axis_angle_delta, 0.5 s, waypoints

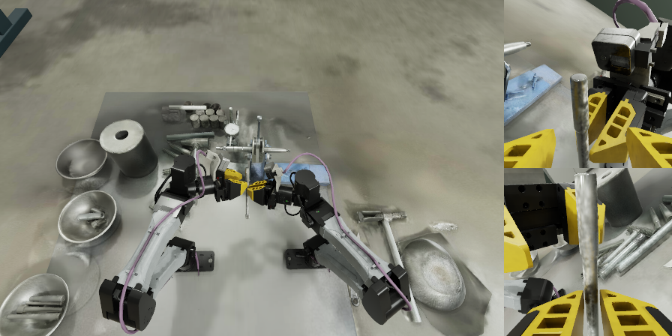R 170 -4 235, 27 95 -17, 81 -32 -48, 12. L 182 28 274, 23 -95 -19, -82 -29 50, 50. Camera -193 20 969, 52 -3 -85, -3 -100 2

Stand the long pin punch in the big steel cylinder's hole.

right position: 0.0 0.0 0.0; rotation: 0.40 0.90 0.19 0.2; gripper: 0.0
left position: 2.0 -1.4 0.1; rotation: -0.35 -0.63 0.69 3.5; gripper: 4.2
